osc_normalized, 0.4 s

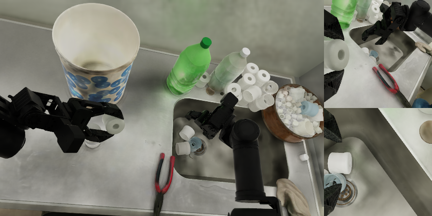R 517 -361 97, 22 -5 -97, -58 -81 -9, 78. L 399 -26 309, 15 -79 -59, -69 35 -64, 56. Camera 163 -4 984, 42 -20 -89, 6 -97 25

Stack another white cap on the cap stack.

[0.021, -0.024, -0.043, -0.018, 0.024, -0.023, -0.65, -0.013, 0.113, 0.031, -0.388, 0.457, 0.270, 0.07]
